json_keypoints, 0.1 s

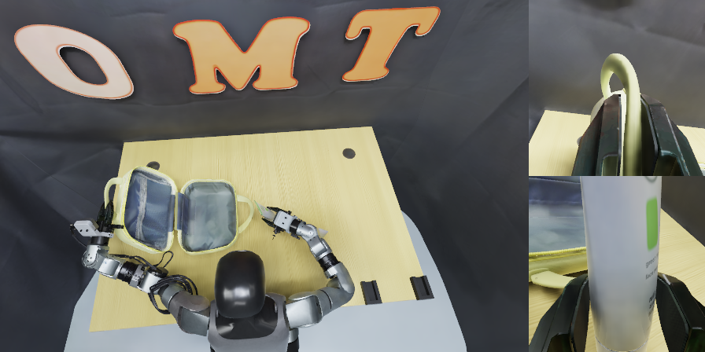R 341 -70 157, 55 80 -24, 83 -47 31, 37. L 346 436 290, 98 -10 18, -13 -97 19, 9. Camera -84 -29 1156, 50 -3 -86, -5 -100 1
{"right": {"points": [275.6, -166.1, 185.9, 317.6, -56.4, 148.3, 364.7, -83.2, 165.7]}, "left": {"points": [228.6, 447.7, 268.3, 344.0, 421.4, 292.9, 347.9, 449.8, 287.5]}}

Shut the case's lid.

{"right": {"points": [275.4, -166.0, 186.0, 322.7, -59.4, 150.3, 359.4, -80.3, 163.8]}, "left": {"points": [227.2, 451.7, 271.4, 342.5, 427.7, 297.3, 345.8, 451.1, 293.1]}}
